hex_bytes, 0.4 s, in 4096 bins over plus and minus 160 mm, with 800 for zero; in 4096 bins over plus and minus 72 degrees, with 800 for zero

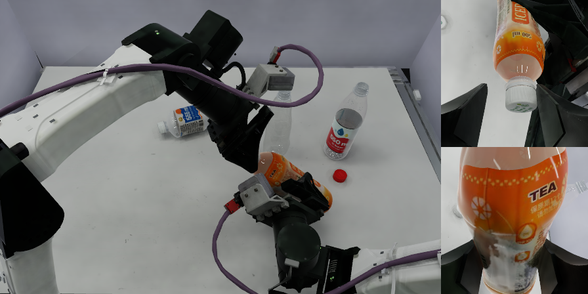R 139 556 355, -2 4 100, 68 -74 4, 53. L 49 478 368, 70 71 -10, 20 -33 -92, 57. Camera 709, 0 78 63, 100 0 0

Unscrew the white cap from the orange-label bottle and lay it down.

800800800800800800DB87FC7E282E800800800608
